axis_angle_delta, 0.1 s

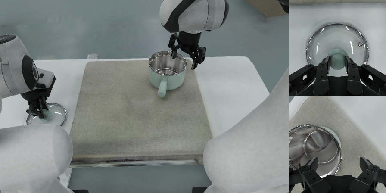R 480 -175 183, 4 4 -100, -69 -73 -5, 85. L 354 379 51, 0 0 -100, -100 0 0, 30. Camera -195 -14 722, 68 -1 -74, -2 -100 -1

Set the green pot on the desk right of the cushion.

right position: -0.2 0.3 -3.7; rotation: -0.19 0.75 0.64 0.5
left position: 0.1 0.0 -0.3; rotation: 0.23 0.85 0.47 0.1; gripper: 0.0
